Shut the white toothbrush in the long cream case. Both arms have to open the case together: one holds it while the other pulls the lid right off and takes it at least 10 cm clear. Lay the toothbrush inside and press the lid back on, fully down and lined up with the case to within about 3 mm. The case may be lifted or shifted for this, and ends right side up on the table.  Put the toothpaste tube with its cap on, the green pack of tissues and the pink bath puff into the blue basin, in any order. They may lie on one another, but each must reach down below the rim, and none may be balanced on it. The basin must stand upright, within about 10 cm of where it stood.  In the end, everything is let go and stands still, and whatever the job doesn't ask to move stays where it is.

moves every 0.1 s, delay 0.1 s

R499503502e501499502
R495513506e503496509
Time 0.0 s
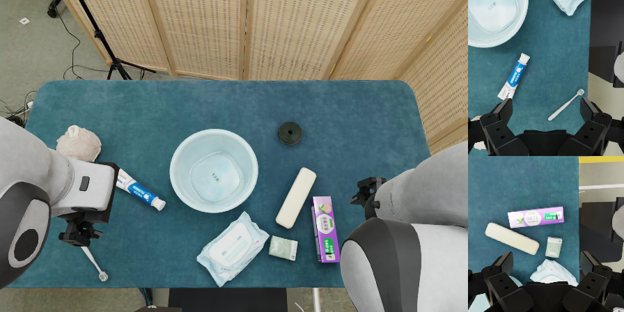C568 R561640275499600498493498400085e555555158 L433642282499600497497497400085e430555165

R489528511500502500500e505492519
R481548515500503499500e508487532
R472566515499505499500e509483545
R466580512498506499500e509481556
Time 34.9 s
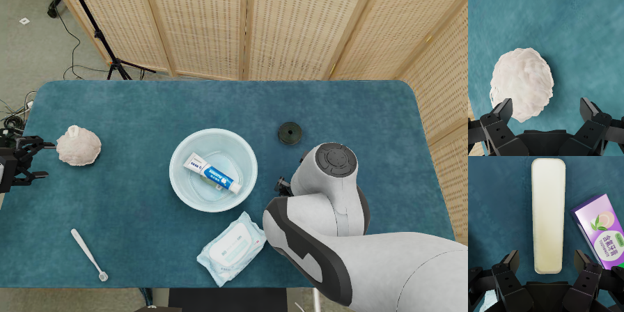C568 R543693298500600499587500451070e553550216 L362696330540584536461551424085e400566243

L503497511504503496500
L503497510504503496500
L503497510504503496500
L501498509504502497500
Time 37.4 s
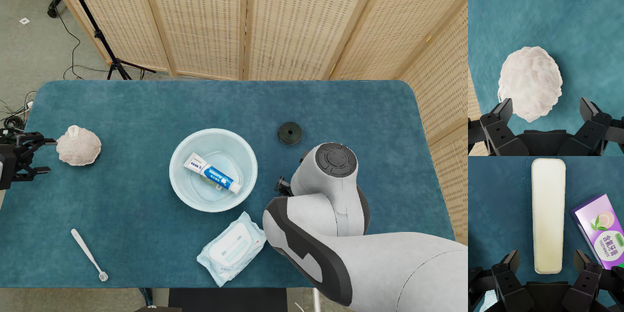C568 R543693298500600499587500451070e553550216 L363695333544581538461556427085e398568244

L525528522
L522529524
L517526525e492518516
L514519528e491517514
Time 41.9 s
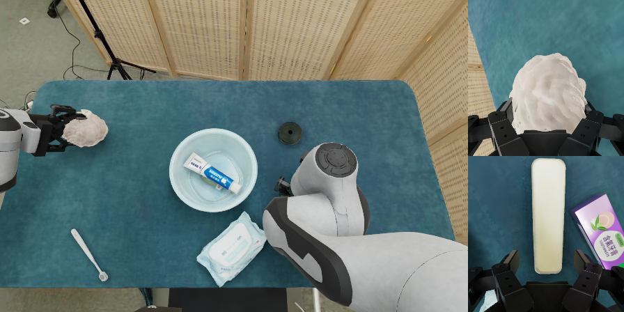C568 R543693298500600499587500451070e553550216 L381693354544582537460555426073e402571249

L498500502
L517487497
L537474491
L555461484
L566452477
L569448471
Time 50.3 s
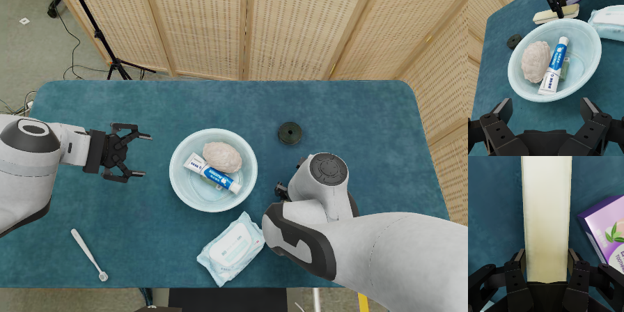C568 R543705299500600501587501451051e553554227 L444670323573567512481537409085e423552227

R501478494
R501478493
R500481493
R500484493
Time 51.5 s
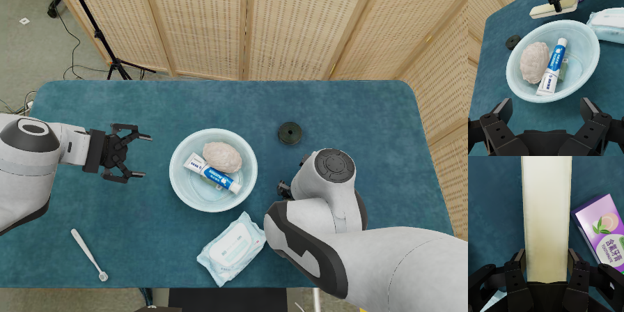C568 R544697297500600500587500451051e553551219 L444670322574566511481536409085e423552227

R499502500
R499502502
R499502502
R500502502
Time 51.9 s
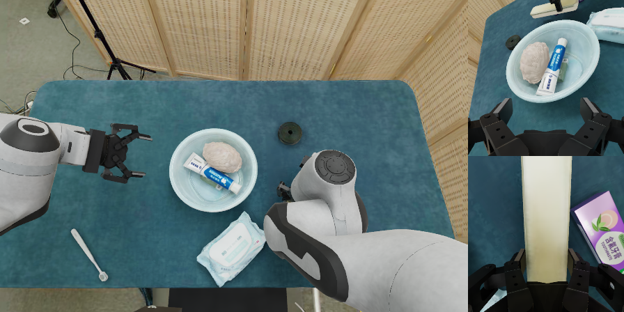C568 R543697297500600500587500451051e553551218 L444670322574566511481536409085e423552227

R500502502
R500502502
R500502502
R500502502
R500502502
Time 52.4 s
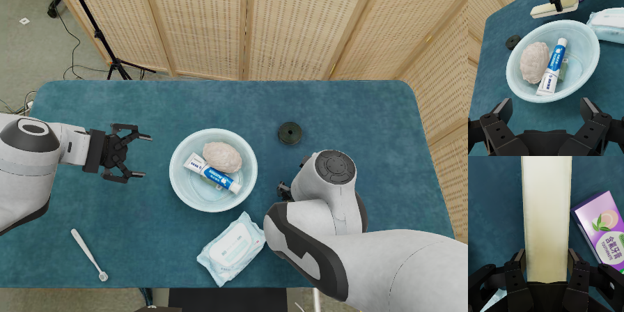C568 R543697297500600500587500451051e553551219 L444670322574566511481536409085e423552227

R500502502
R500501503
R500501503
R500500503
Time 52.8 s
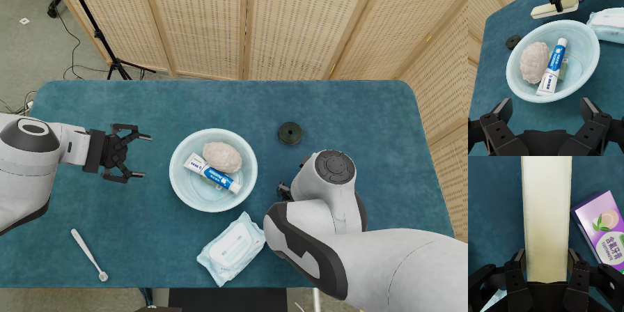C568 R543698297500600500587500451051e553551219 L444670322574566511481536409085e423552227

hold
hold
hold
hold
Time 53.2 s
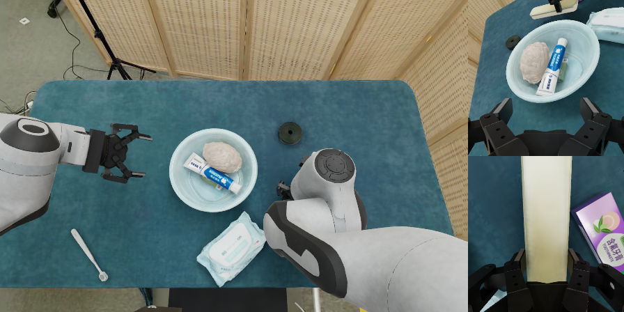C568 R543698297500600500587500451051e553551219 L444670322574566511480536409085e423552228

hold
R491488500500504500490 L492504498498502499500
R481477501500507500490 L485509497495503497500
R472466501500510499490 L478513496493504495500
R475468498499509499490 L480513499494503495500
R473463496499510499490 L479515501493503495500
R473461494499511499490 L480516501492504494500
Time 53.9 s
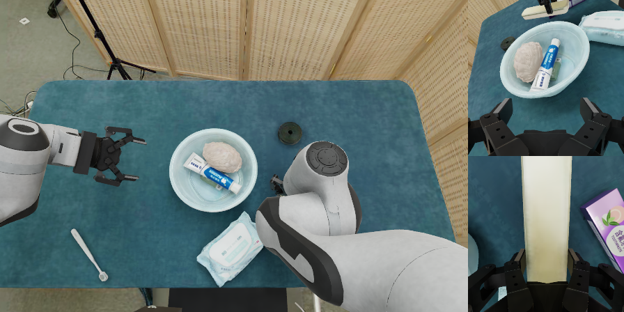C568 R537692300499600501584501446051e552550216 L439672320576564505479533408085e419554230

R470458494498513499490 L478517500491505493500
R476465493499510499490 L482514502493504495500
R475464493499511499490 L480515502492504495500
R475464493499512499490 L480516502492504495500
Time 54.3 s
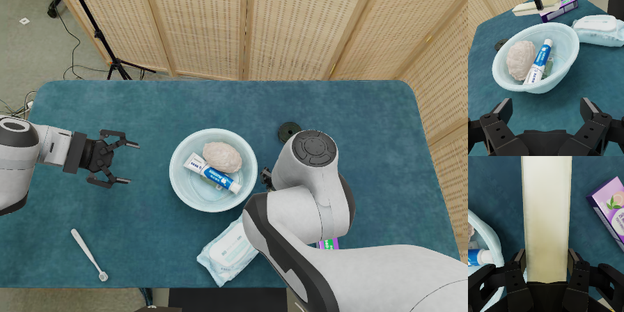C568 R530682300499600501580501440051e552548209 L434676319580560498477528407085e414557236

R471460493498513499490 L478516501491505494500
R477467493498511499490 L482514502492503495500
R474468494499512499490 L478516501491504494500
R471469494499513499490 L476518500489505494500
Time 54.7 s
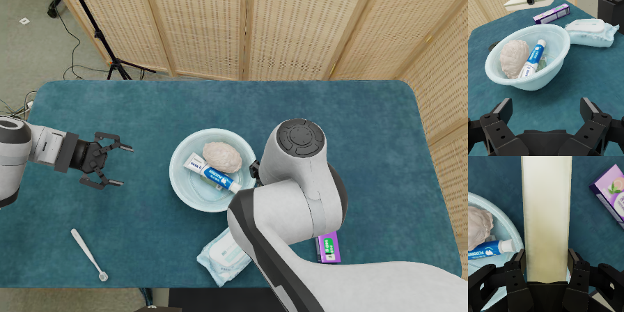C568 R522673301499600501574502433051e551548204 L428679318583556492474525407085e409562242

R472472493498513499490 L476517501490505494500
R466477494498515498490 L471521501488505493500
R462481495498517498490 L467524501487506492500
R457489495498518498490 L463526500485507491500
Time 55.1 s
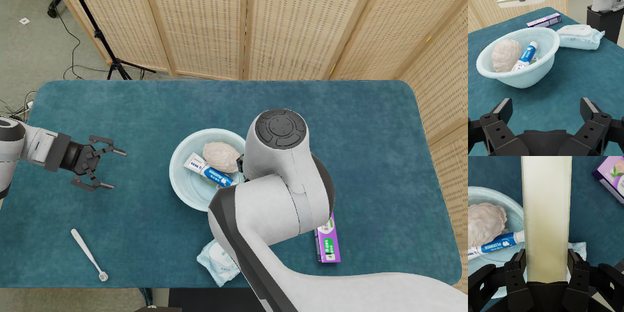C568 R513666301498600501566502425051e550547202 L421683316585549483470519406085e402569248

R454495497498519498490 L460528500485508491500
R453500498498519498490 L460530501484508491500
R454503500498520498490 L460531502484508491500
R455504501498520498490 L460531502485508491500
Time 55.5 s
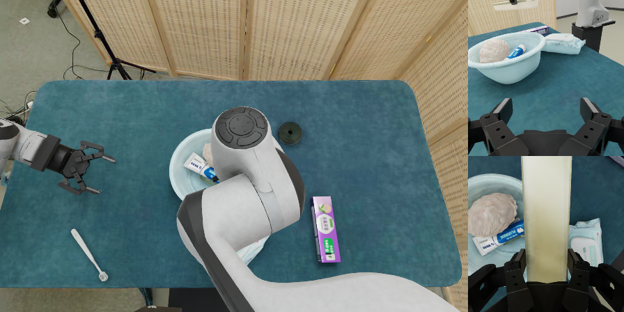C568 R499664300498600502553503415051e548548205 L410689313588538471465510407085e393582255

R456503503498519497490 L460531502485508491500
R456503504498519497490 L470524504489506494500
R456503504499519496490 L481518507492504497500
R456503504499519496490 L491510508495503499500
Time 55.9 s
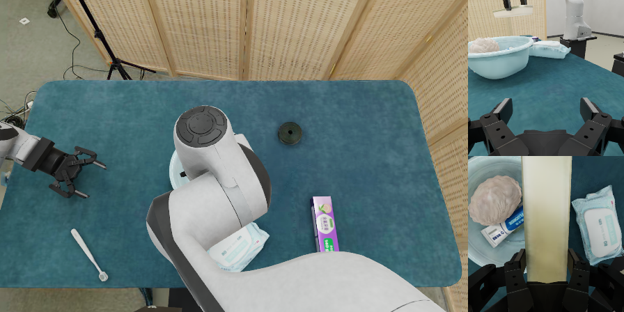C568 R484666300496600501538502407051e545550211 L401696311589526462460503408085e385599261

R456503504499519496490 L496504507497503501500
R456502504499519496490 L498501506498502502500
R457502505499519495490 L499501505498502502500
R456502505499519495490 L501502504
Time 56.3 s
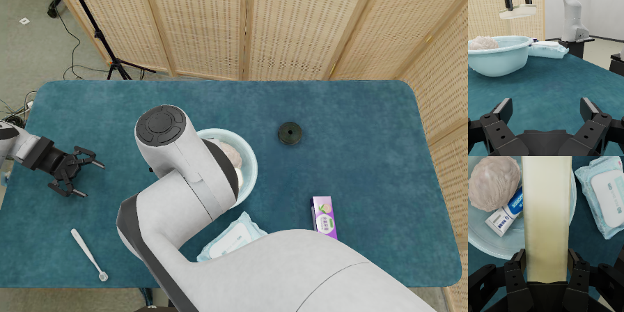C568 R470667301496600500522501402051e541552218 L399697312589524460459502409085e384604262

R456503506499519495490 L501504502
R455503506500519495490 L501504500
R456503506500519495490 L500503499
R456503506500519495490
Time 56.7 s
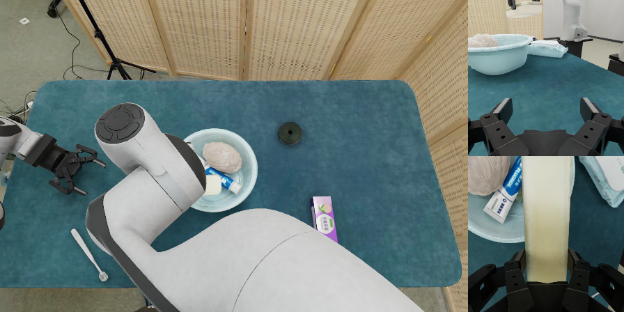C568 R456668301496600499505500400051e535556225 L399697313588525459457500410085e385605263

R456503507500519495490
R456502508501519495490 L499498499
R456503509501519495490 L499498499
R458506509501518495490 L499498499
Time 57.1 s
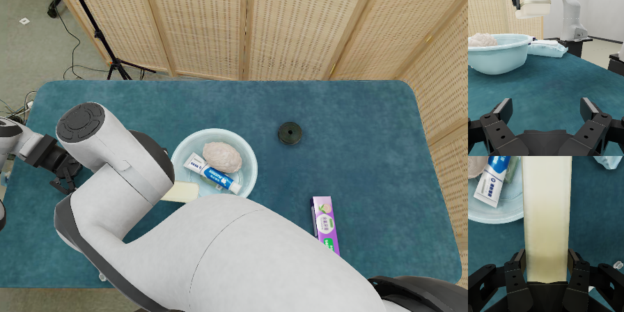C568 R442669302496600499488498401051e529561231 L399698313588524459457500410085e385606263

R460509509501517495490 L499498499
R466517509501516495490
R471524509502514495490
R477532509502512495490
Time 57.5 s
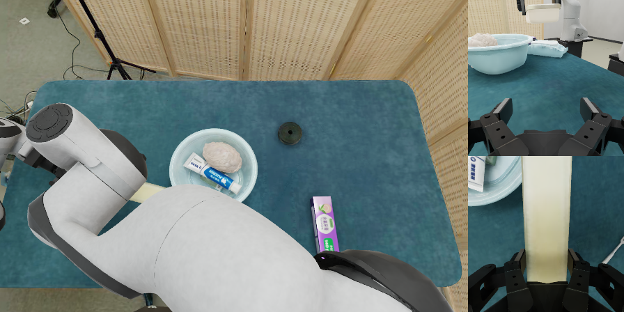C568 R429672302496600498474497403051e522568236 L399698313588524459458500409085e384606263

R480538508502511495490
R482538509503510495490
R483534509504509496490
R485528509504507497490
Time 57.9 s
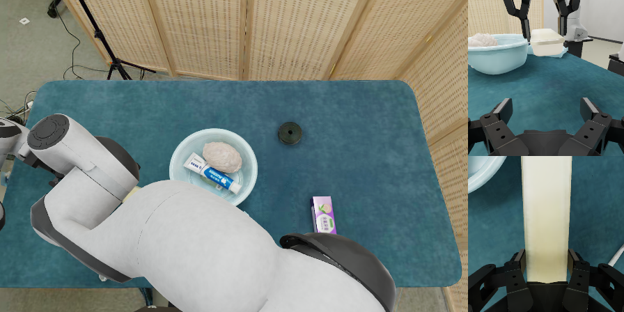C568 R423683302498600496466495406051e515575240 L399698313588524459458500409085e384605263

R489516508504506497490
R492511508505505497490
R493508508505505497490
R493508507505505497490
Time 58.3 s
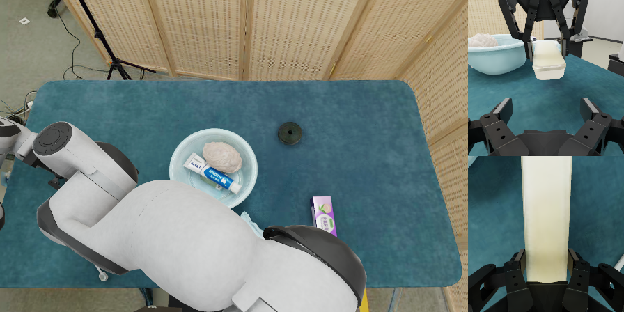C568 R420691303498600496463495407051e512580242 L399697313588525459458500409085e384605263

R494508506505504497490
R494508506505504497490
R495507506505504497490
R495507506504504497490
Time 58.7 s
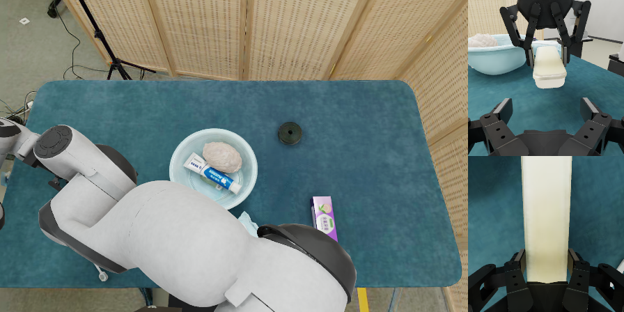C568 R419694303497600496461495408051e510582243 L399697313588524459458500409085e384605263

R495506506504504497490
R496504506505503497490
R497501506505503497490
R498499506505503497490
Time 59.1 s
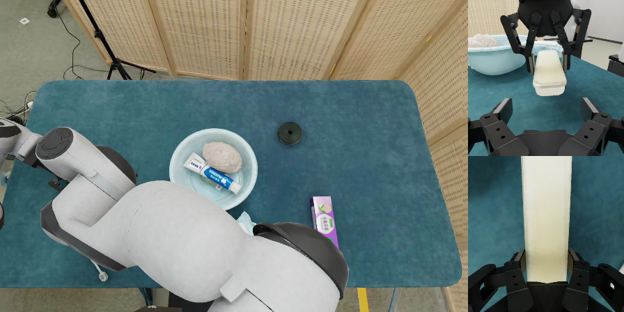C568 R418696303497600496460495409051e509584244 L399697313588524459458500409085e384605263

R499498506505503497490
R499497505505502497490
R500498505505502497490
R499498503503502497490
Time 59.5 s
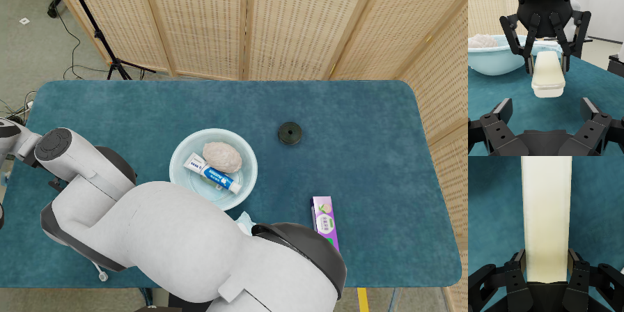C568 R418696304498600497459497409051e509585244 L399697313588524459458500409085e384605263

R499498502502502498490
hold
R502500501
R503500500
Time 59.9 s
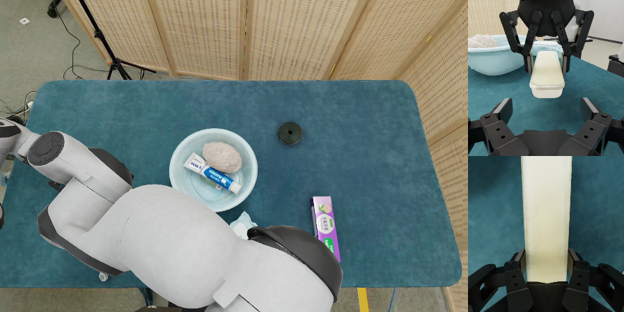C568 R417695305499600501457500410051e508585243 L399697313588524459458500409085e384605263

R503501499
R502500499
hold
hold
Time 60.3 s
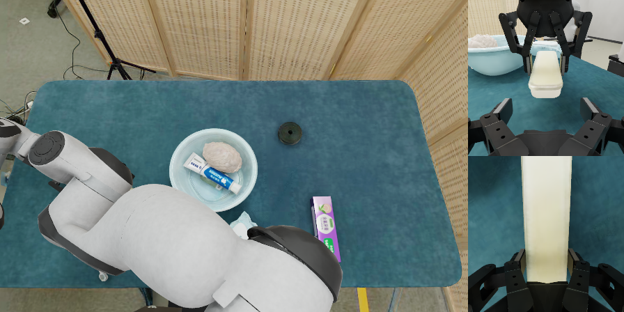C568 R417696305500600500457500410051e508585243 L399697313588524459457500410085e384605263

hold
hold
hold
L509503496500500500487
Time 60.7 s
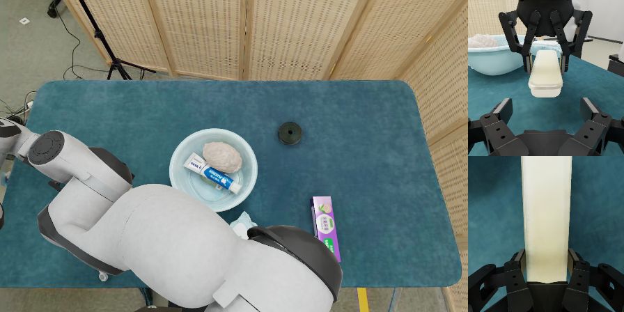C568 R417696305501600500457500410051e508585243 L399697313588524459458500409085e385605263

L517506492500500500487
L517505492500500500490
L519503492
L518501492
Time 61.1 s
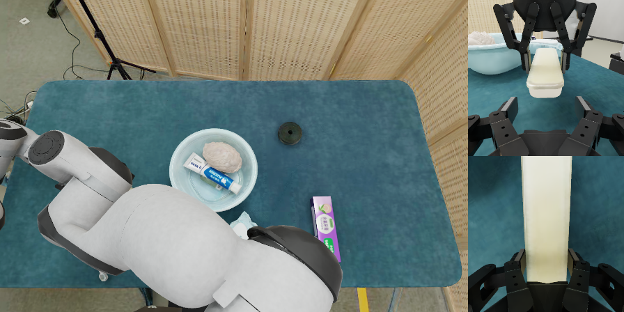C568 R417696305501600500457500410051e508585243 L402700311587525458457500410072e386604263

L517500493
L513499495
L512498496
L511498497
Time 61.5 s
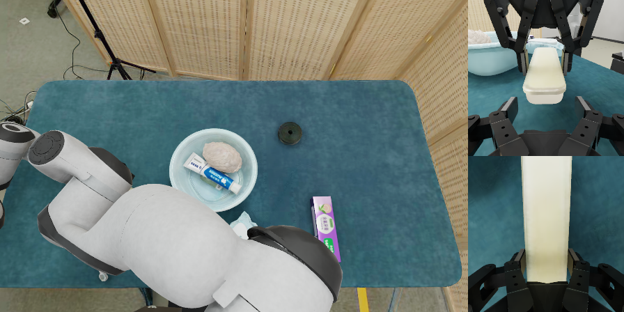C568 R417696305501600500457500410051e508585243 L406701309587525458456500410072e387601263

L511499497
L511499498
L511499498
L510499499
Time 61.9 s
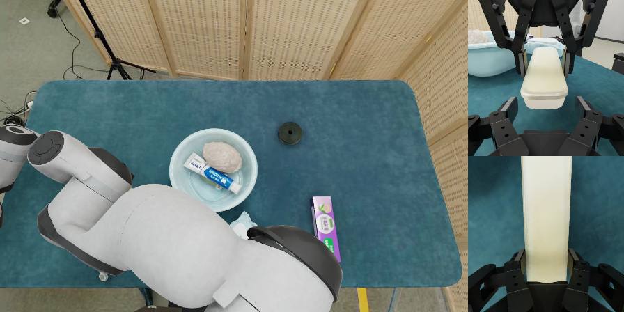C568 R417696305500600500457500410051e508585243 L409702308587525458457500410072e388599263

L508498500
L505497501
L503497502
L503497503
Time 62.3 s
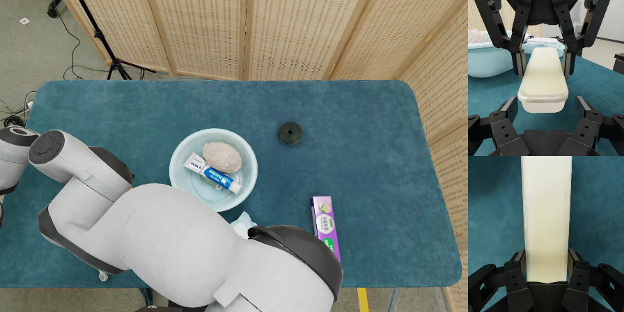C568 R417696305500600500457500410051e508585243 L411702307587525458456499410072e389599263

L502497503
L502497502
L502498501
hold
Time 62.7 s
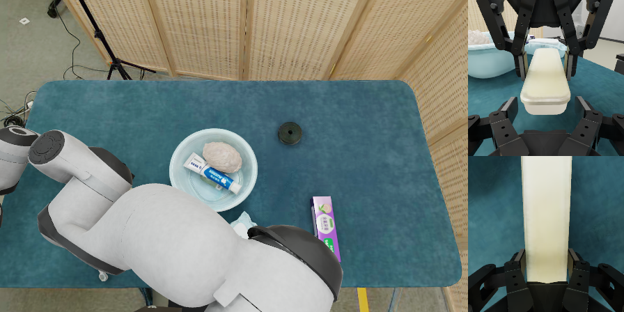C568 R417696305500600500457500410051e508585243 L411701307588525459457500410072e389598263

hold
L500500501500500499460
L500500501500500499460
L499500501500500499460
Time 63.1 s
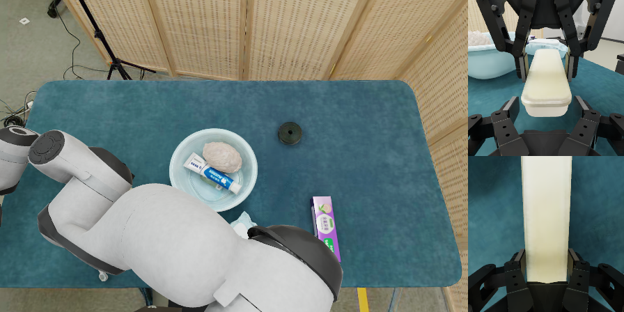C568 R417696305500600500457500410051e508585243 L411701308588525459457500410064e389598263

L499501501500500499460
L499501500500500500460
L499501501500500500460
L499501501500500500460
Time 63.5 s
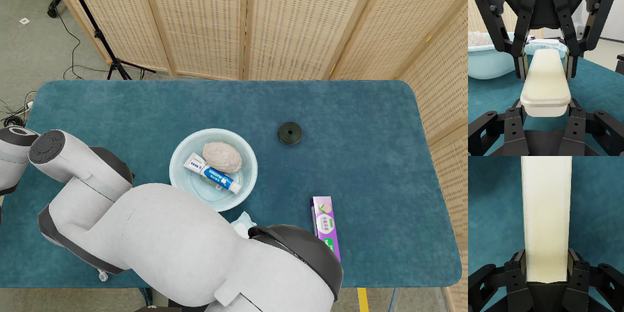C568 R418696305500600500457500410051e508585243 L411701308588525459457500410045e389598263

L499501501500500500460
R499493499
R499486499
R501478499
R502470498
R508462497
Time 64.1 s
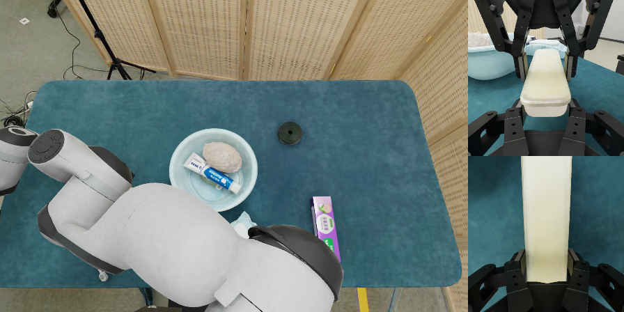C568 R418695305501600500458500409051e508584243 L411701308588524459458501409045e388598262

R514456496 L499503501
R525452495 L498506501
R537450493 L497509501
R548455491 L497508500
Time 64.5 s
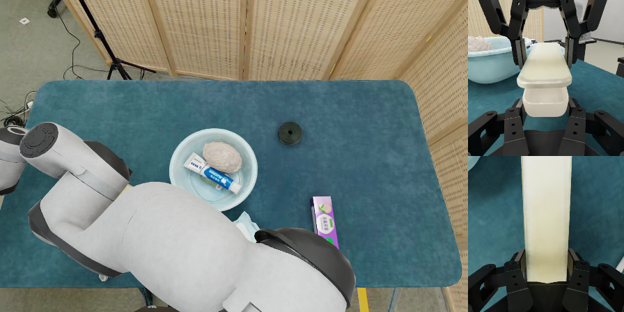C568 R419687305500600500457500410051e511580241 L412700308588523459458501409045e388598262

R553463488 L498504498
R554470486 L498501497
R554473485 L499500498
R552473485 L499499498
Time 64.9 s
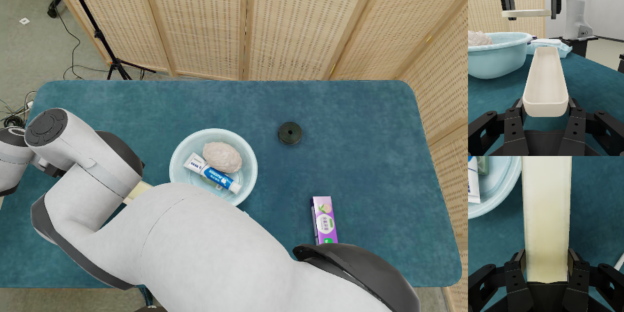C568 R431676305500600500457500410051e519570236 L411702308588524460459501409045e388598262

R551472485
R550472486
R550472486
R550472486 L500498499
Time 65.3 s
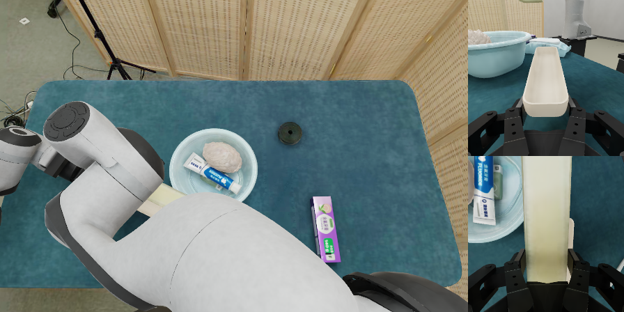C568 R444668303501600499458500409051e527561230 L411702308588525459458501409045e388598263

R551472486 L499498499
R551472486 L499498499
R551472487 L500498499
R551472487 L500498499
